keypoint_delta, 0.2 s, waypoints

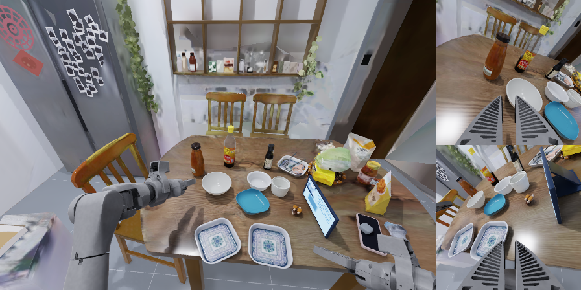R 325 584 282, -47 59 65, 84 52 14, 20. L -116 538 541, 39 55 74, 91 -38 -19, 26. Base. Camera 671, 0 55 84, 100 0 0

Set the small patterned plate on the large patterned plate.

R500500500496498500504503501 L500500500 B510502501
